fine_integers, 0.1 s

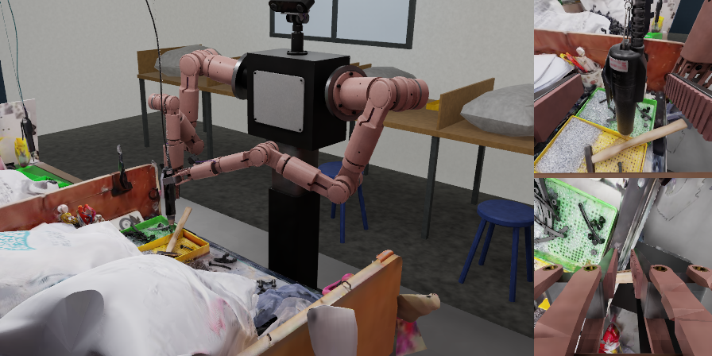R 284 -321 130, 7 3 -100, -93 -37 -7, 14. L 385 -189 258, 31 -89 -34, -95 -33 0, 81. Base. Camera 1339 1168 852, -67 -66 -34, -70 72 0
28396,-32138,12999,-25491,17336,-604,1416,38527,-18917,25810,17427,-12403,12190,8074,0,0,0

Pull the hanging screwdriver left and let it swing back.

28397,-32136,13003,-25471,17346,-623,1500,39062,-20417,25259,17422,-12392,12189,7788,-2,-5,2
